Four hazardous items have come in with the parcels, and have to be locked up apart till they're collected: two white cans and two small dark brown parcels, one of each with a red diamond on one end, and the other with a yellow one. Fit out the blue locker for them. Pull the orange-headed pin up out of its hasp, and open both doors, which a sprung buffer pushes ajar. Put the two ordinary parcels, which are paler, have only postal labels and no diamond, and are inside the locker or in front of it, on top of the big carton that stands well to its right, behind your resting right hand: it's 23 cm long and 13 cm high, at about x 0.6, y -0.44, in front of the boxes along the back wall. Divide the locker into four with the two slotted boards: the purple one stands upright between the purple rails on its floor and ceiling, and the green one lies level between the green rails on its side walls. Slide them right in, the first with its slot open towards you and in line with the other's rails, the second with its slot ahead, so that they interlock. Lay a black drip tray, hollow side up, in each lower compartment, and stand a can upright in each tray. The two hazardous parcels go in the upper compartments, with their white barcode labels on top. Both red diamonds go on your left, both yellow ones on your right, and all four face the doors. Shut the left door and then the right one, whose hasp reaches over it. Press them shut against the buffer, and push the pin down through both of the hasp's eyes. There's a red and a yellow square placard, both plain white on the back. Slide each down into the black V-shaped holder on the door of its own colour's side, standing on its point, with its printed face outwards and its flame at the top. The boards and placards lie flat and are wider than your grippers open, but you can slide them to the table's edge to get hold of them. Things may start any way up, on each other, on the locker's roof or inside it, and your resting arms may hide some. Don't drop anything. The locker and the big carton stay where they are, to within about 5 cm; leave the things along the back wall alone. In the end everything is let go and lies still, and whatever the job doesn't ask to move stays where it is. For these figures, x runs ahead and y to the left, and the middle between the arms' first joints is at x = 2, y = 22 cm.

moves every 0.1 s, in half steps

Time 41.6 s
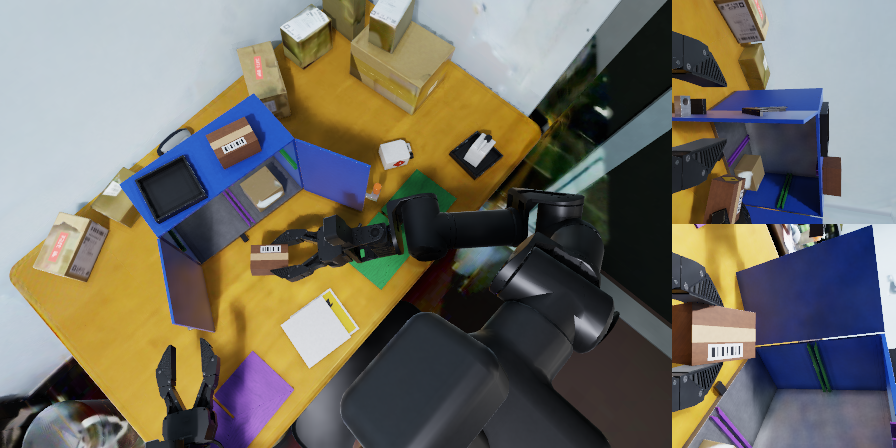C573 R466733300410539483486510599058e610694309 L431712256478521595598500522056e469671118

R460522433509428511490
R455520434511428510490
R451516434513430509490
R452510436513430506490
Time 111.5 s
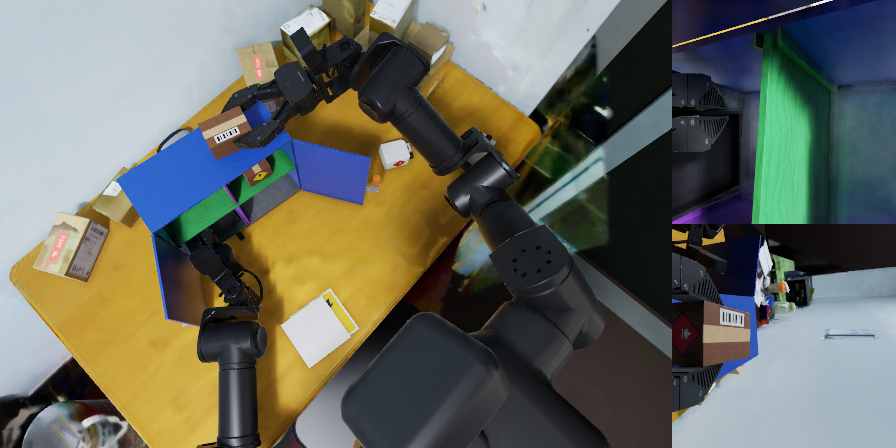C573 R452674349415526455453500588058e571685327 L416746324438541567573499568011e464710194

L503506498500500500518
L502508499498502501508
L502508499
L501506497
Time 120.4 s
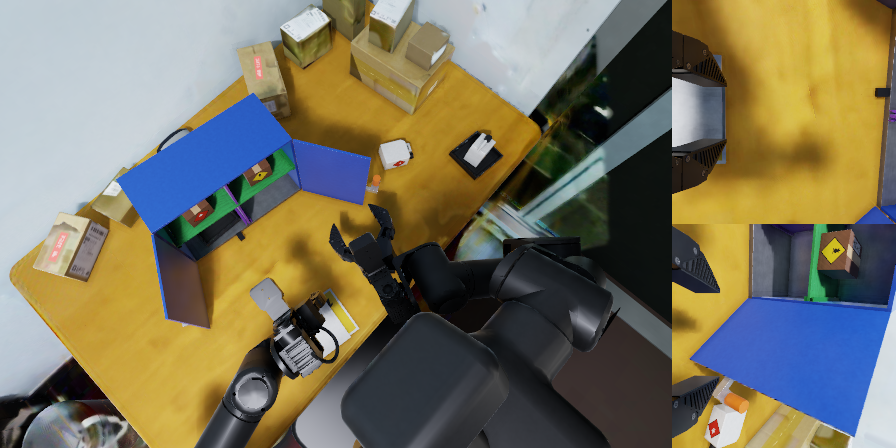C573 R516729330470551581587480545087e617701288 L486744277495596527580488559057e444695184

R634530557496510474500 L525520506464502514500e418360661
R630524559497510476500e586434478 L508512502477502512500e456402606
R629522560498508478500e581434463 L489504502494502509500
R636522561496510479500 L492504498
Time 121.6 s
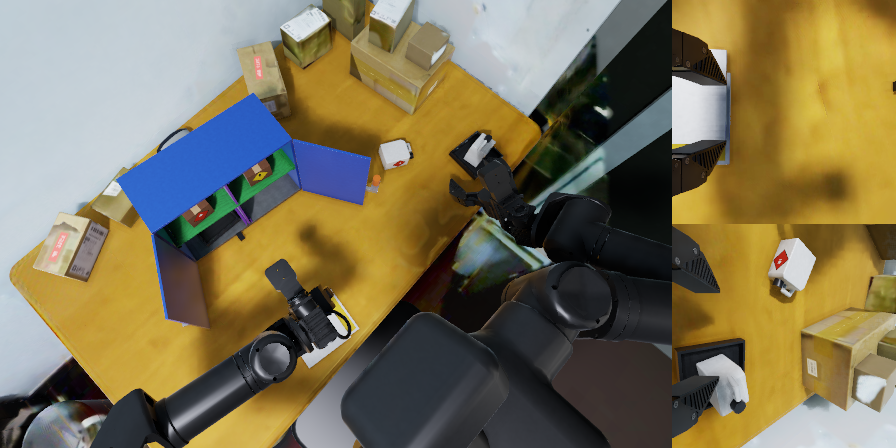C573 R588739363474564572582476551087e653650265 L488746278490598514580500559059e431668207

R608504547497478525500e497484447
R588508546499472529500e496524474 Le495462518
R566508548500468533500 Le492454521
R545510545502470529500 L494498502
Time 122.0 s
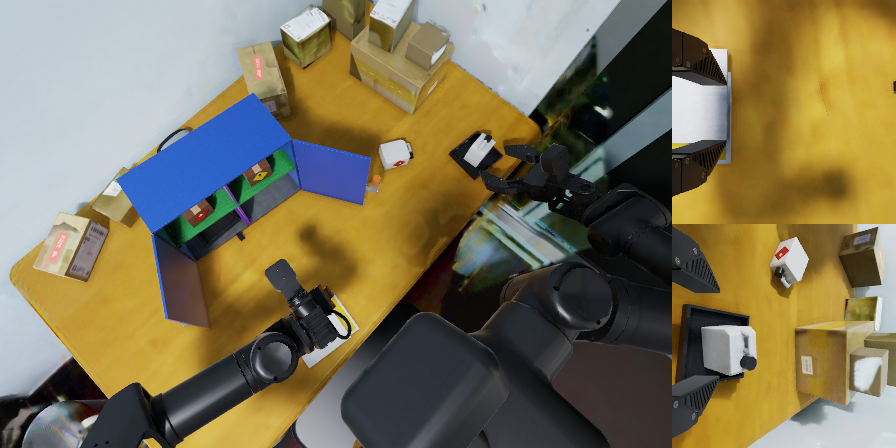C573 R602740371445556561572495570087e653652261 L488746278490598514580500559059e430663209

R529512541504472526500
R512508526502484515500
R505504516 Le498484508
R495498503 Le498484508
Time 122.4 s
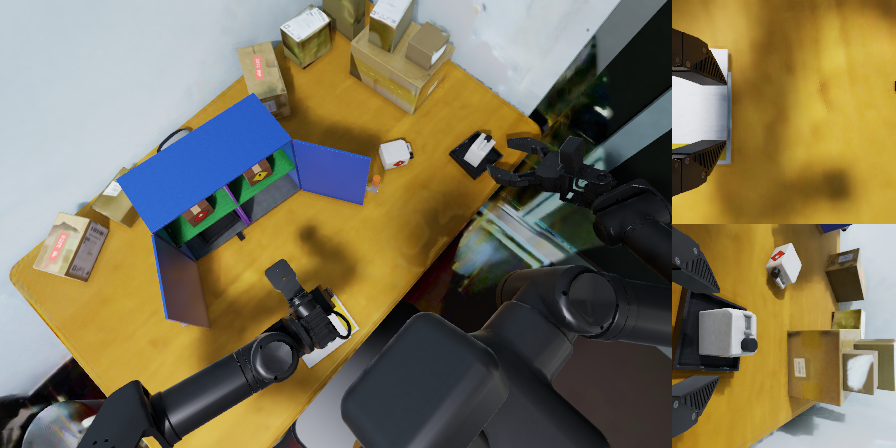C573 R605741375434550556565500576087e651660267 L488746278490599514580500559059e430662210

hold
hold
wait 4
R487506509 L491514513
R473514517 L483528525
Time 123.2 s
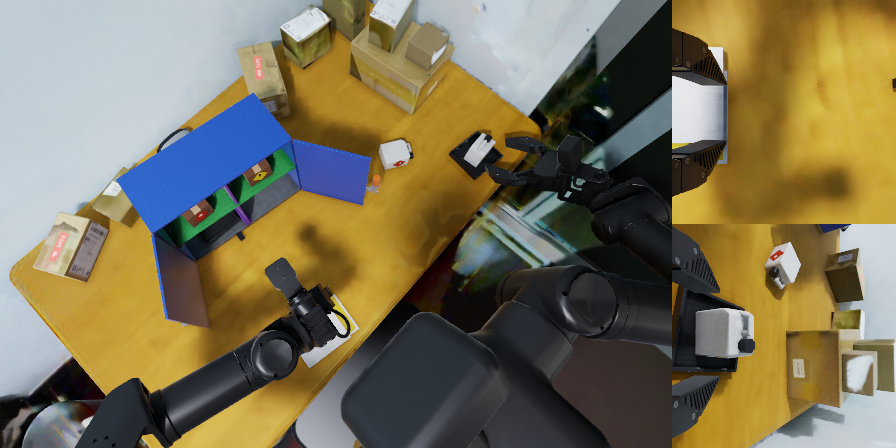C573 R603742376434550556565500576087e651661268 L487747279490598515581499559059e431661211

R471520521 L474534531
R474520519 L478534528e507494519
R477520519 L486536516e506498517
R477520519 L490538506
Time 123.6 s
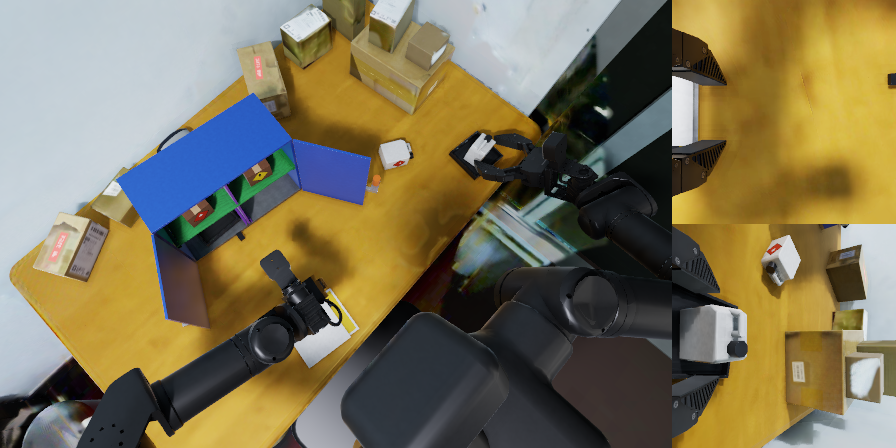C573 R598746380434550556565500576087e650664272 L484754284490598515581499559059e432661214

R486512511500498500460 L500526496
R495504503500498500460 L506512487
R502502499500500500460 L523504481500518500500
R502502499500500500466 L537504476498532501500
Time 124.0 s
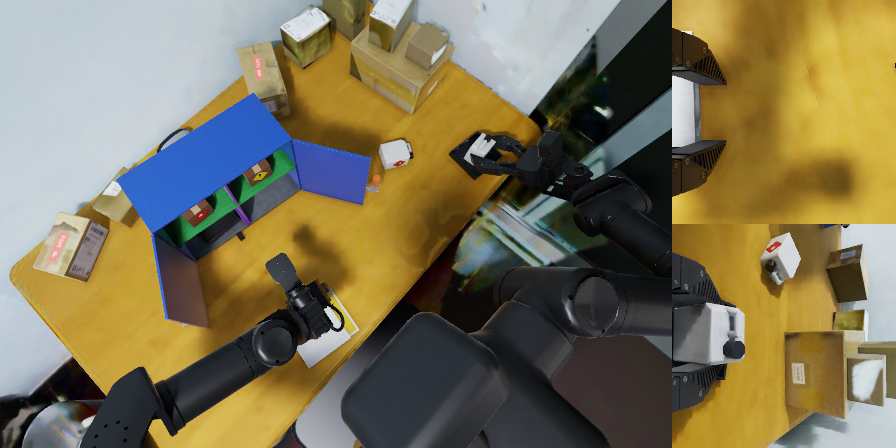C573 R597746381433550556564500577058e649665274 L487756283491598516585500553060e432661214

R500502500502500499471 L541504471497540499500
R500502500502500499471 L544504469497544499500
R502502499500500500471 L540504465498546501500
L540504463498546501500
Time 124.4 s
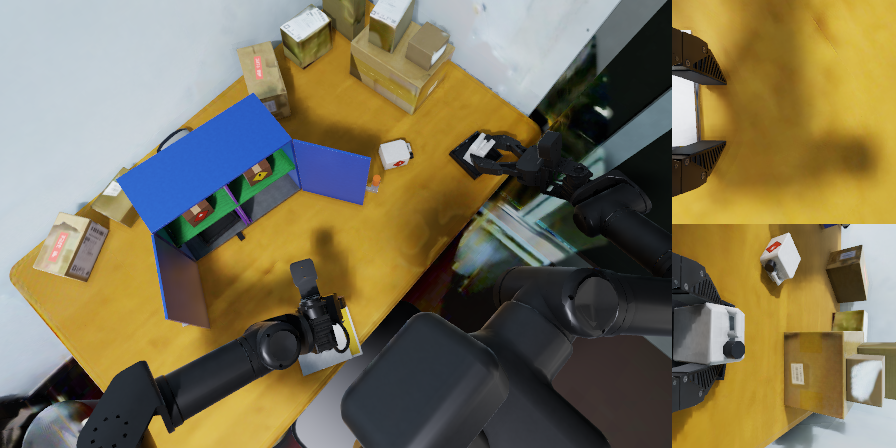C573 R596746381433549556564500577058e649666274 L496756277496598518597500524060e432658216

L533504462498540501500
L528504466498536501500e500498500
L514504477498520501500e500504496
L506504487
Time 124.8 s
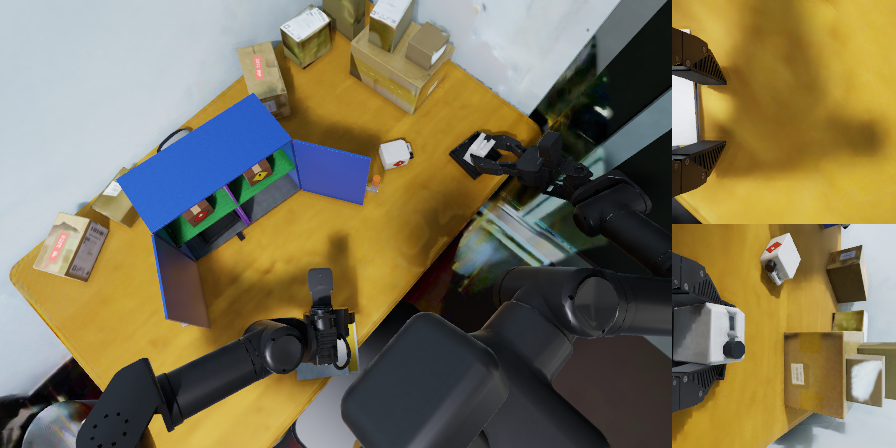C573 R596746381433549556564500577058e649665273 L500756273499598518600500504060e432656217

L500504493
L500504496
L500504496
L500504496
L500504496
L500504496
L500504496
L500504496
L500504496
L500504496
L500504496
R497472499500502500490 L499496498
R494442499499504498490 L498490501
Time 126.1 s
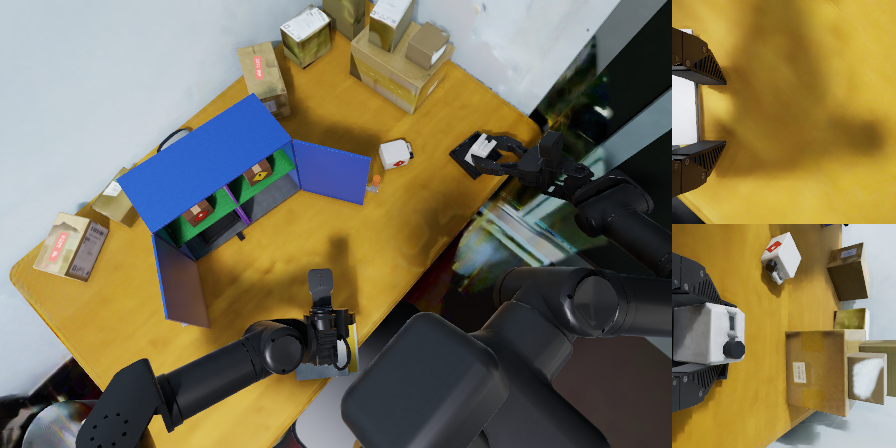C573 R597745381435551556566501575058e650663272 L500756272499599517600500504060e432656217

R466428495497520499490 L478488502500492500500
R438436492494536499490 L456488505502484499500
R407458474490536495490 L467494490502490499500
R395472470487536491490e499504498 L492496477501500502500
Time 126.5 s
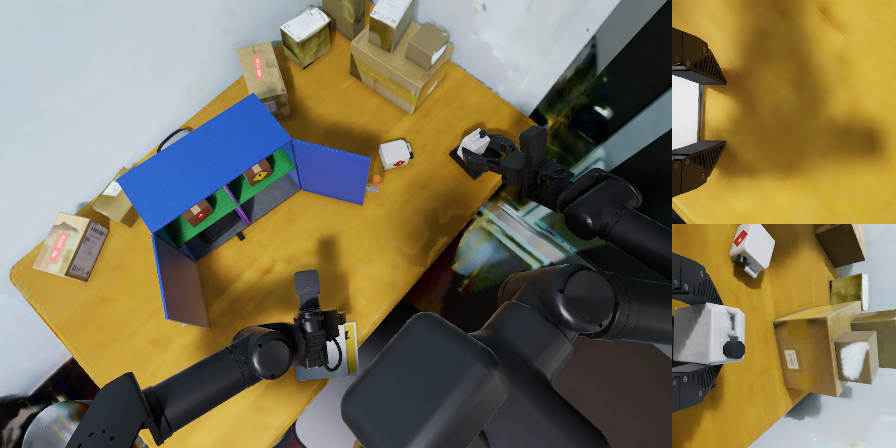C573 R588737378455559568584501554058e652656268 L495754270498599517599500510060e430655212

R390484466488530489490e492530524 L507498467500506500500
R387486468491524487490 L507498467
R388492462495522484490 L505498466500504500500
R388492458498520485490 L506498465500506500500
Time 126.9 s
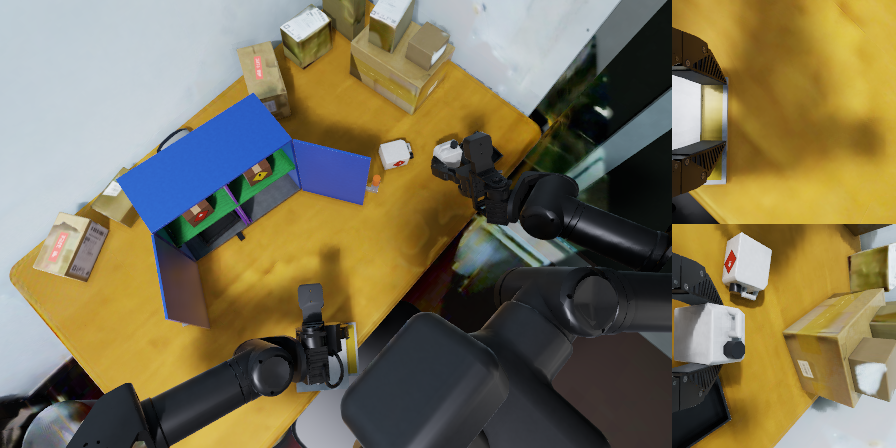C573 R571738370481568571594491534058e648666277 L496754264499599517600500507060e428655209

R393492447504522491490 L504482481e494504480
R399488441514526496490e430614540 L501466497e494496487
R409492425521532510490e421634472 L501448509
R415496414527536523490 L498440504
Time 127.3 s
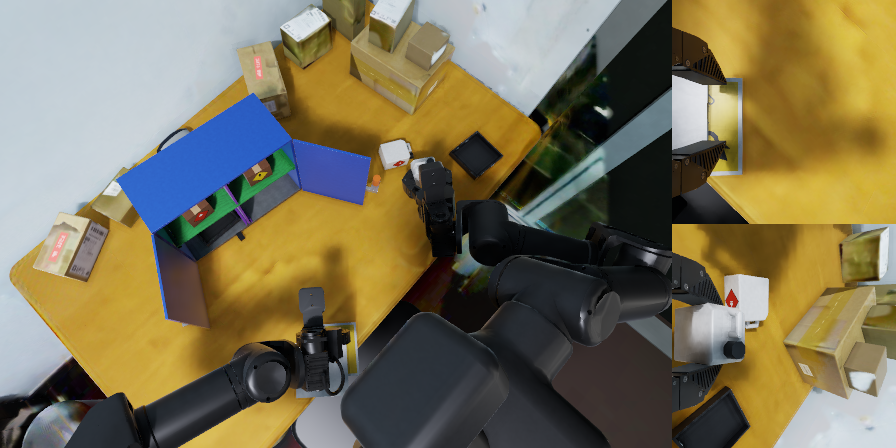C573 R557737359500558581599486510058e636686280 L497748261500599516600499506060e427654206

R434508419523532528490 L497460507
R448518429517524527490e429572384 L497484507
R475510461508514516490e457538418 L498496504
R492506484500506507490 L498496504
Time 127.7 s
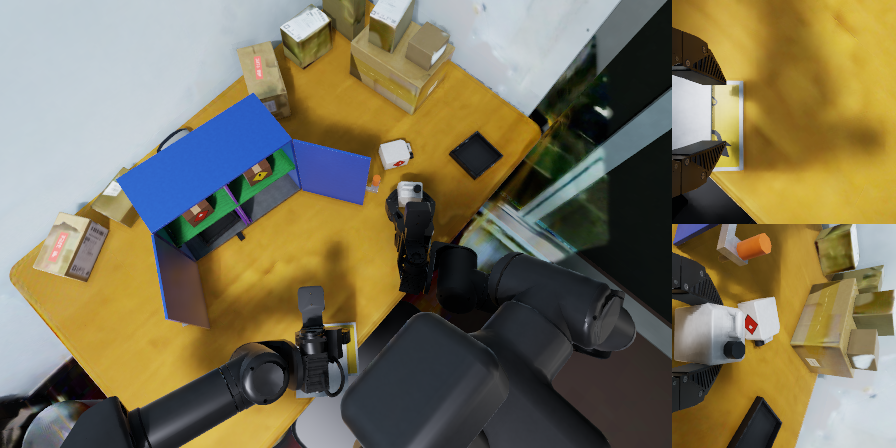C573 R549740347505551586600499495058e625699263 L497745261500599517600499506060e427652205

R499492506 L498496504
R499492506 L498496504
R499492506 L499496503
R499490506
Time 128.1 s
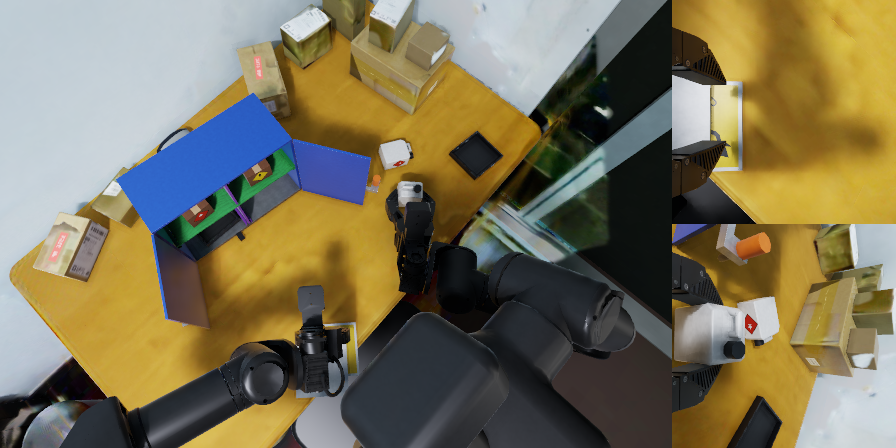C573 R549740347505550586600499495058e624700263 L497744262499599517600500506060e427652205

R499490506
R499492506
R500494504
R499494503
R499494503
R499494503
R499494503
R499494503
R499496503
